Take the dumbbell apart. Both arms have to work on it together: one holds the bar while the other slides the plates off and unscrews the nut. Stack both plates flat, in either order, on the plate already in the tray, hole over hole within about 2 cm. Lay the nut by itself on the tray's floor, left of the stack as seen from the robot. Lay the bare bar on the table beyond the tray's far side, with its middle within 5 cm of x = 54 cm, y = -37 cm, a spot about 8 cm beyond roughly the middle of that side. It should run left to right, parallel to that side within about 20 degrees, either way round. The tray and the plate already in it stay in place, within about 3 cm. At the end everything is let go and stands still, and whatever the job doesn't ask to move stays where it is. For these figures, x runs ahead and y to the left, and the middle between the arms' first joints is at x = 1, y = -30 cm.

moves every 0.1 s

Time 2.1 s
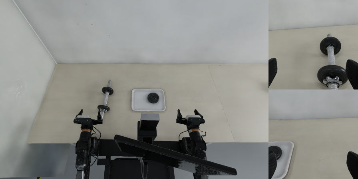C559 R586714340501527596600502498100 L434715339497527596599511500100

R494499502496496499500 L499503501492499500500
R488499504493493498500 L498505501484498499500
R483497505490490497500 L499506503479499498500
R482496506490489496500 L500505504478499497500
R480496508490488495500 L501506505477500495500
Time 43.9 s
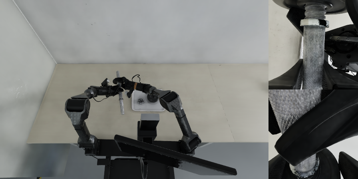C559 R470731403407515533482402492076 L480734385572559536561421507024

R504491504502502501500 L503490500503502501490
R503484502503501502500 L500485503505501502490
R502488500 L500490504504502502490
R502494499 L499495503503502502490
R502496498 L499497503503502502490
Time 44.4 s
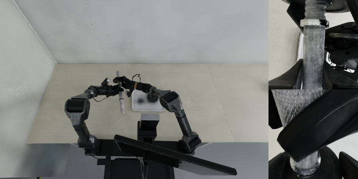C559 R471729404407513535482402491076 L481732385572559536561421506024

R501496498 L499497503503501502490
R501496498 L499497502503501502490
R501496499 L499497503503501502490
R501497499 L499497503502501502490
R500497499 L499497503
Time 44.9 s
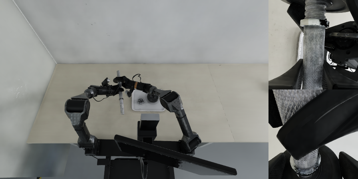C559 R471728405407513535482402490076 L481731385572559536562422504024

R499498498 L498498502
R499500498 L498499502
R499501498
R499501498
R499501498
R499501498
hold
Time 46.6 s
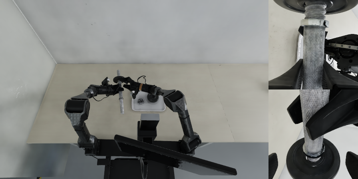C559 R480728401407514535482402492097 L481730386572559536562422503024

R510494502499502501500
R510495503498502501500
R510495504497502501500
R510495505497502501500
R509495504497502501500
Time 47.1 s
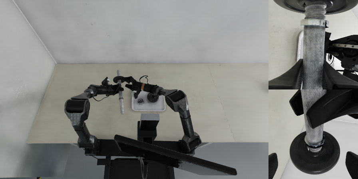C559 R484728402408515537482402495097 L481730386572559536562422503024

R508496503497502500500
R505496502
R502496502
R501497502
R501497502
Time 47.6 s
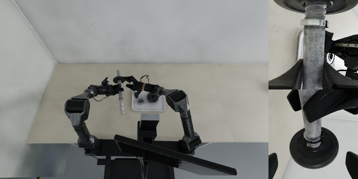C559 R485728402409515538482402498097 L480731386572559536563422503024

R501497502
R501497501
R501497501
R501497501
hold
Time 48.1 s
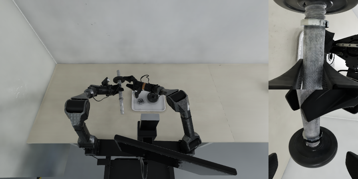C559 R486727402409516538482402498097 L481731386572559536563422503024

hold
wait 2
R489501505502498500500
R480502508502496501500
R480503507502496500500
R480509504500497500500
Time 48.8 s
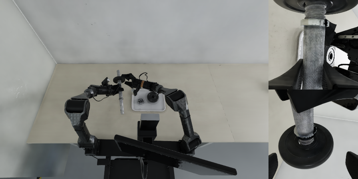C559 R482725406408513537483402494097 L481731386572559536563422503024

R480512502499497499500
R480511502
R483511502
R486508500499498500500
R487507499
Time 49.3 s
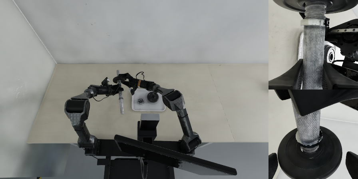C559 R477727408408514536483402494097 L480731386572559537563422503024

R486506499
R486505499
R488505498
R489505497
R490504497
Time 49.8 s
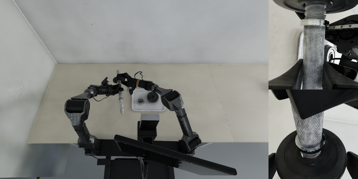C559 R475728409408514535482402494097 L480731386572559537563422503024

R491504497
R493504497
R494504496
R494504496
R494504496
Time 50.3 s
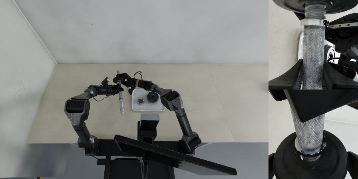C559 R474728409407514535482402494097 L480731386572559537563422503024

R495503497
R498503498
R500502499
hold
hold
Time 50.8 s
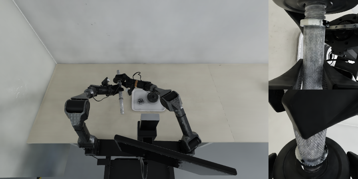C559 R472729408407514534483402494097 L481731386572559536562422503024

hold
R501501500500500500478
R501501500500500500478
R501499501500500500483
R500500501500500500483
R500500500500500500483
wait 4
R500499502 L500501495
R500499505 L501501489
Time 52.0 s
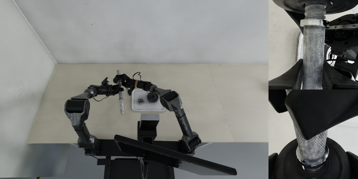C559 R472729408407514533483402494093 L480731385572559536562422504024

R499498509 L502503476500500506490
R500496514 L503504465500500512490
R501496518 L505505457499500516490
R503497521 L506507453499502518490
R504499518 L505506466500503513490
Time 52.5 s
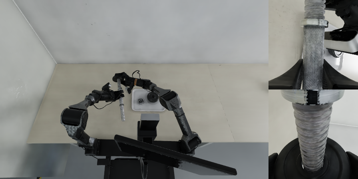C559 R471729412406514532484402494093 L482731371562569537572431508024

R502498516 L502507471501503515490
R500495514 L499508474502502519490
R512491510499503499490 L494508485502501522490
R527478508497505501490 L487515497499496523490
R535470509497507502490 L484514509501496522490
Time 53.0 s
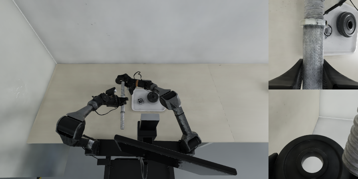C559 R475739414409524533476403503093 L485730359552580529584445501024

R540462509497508504490 L483509521504495521490
R541458506496508505490 L485505529506495520490
R535457503496507506490 L488505531507496518490
R534459499495508507490 L489506535507499518490
R535462496493509508490 L490506539508502518490
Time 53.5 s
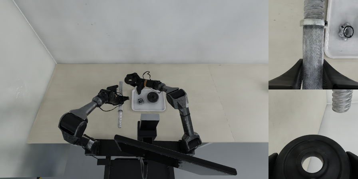C559 R495739414415533541474406522093 L480731362527593524596472502024

R528463497495507508490 L493505538508503515490
R529464496494508509490 L494504544509506515490
R531465493493509509490 L495503549510509517490
R521465495496506509490 L497504542510508513490
R521466495496507510490 L498504546511510513490
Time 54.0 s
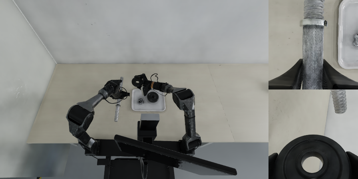C559 R508739409420538546481411540093 L477730371510597523599491493024

R523468492494508511490 L499504551510513515490
R526469488491509512490 L503504558511517516490
R527471488490510513490 L505503562512521517490
R525471488490511513490 L510503562513523515490
R522472488491511514490 L513504560513524515490
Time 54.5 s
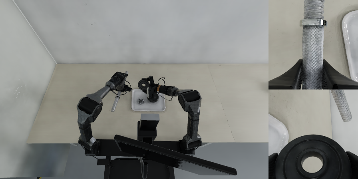C559 R520740403425543550493419559093 L478730386499597524596507474024

R519474488491511514490 L517504556513524513490
R518475488491510514490 L519504554514525513490
R516476489491510514490 L522504551514525511490
R515477490491511515490 L524504550515526511490
R513478491492511515490 L528504549516526509490
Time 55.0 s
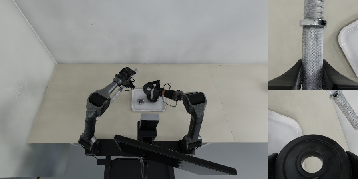C559 R530742394429547553515437576093 L487733401495595529580522444024

R512480491492511515490 L530504548516527509490
R510481492492511515490 L533504546517527507490
R509481493492511515490 L536504546518528506490
R508482495492511515490 L539504544518528504490
R506482496492510516490 L542504544519528503490
